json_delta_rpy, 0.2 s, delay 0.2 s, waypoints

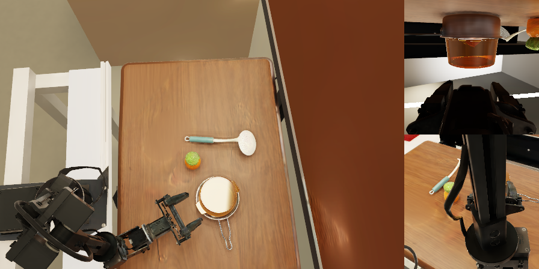R 261 -42 93, 91 41 -5, -41 91 -1, 52. Camera 277 -122 829, 3 30 -95, 100 -10 0

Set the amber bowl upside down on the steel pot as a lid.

{"arm": {"position": {"x": -22.6, "y": -3.0, "z": 7.8}, "rotation": {"roll": -1.0, "pitch": 3.0, "yaw": -6.8}, "grip": 0.93}}
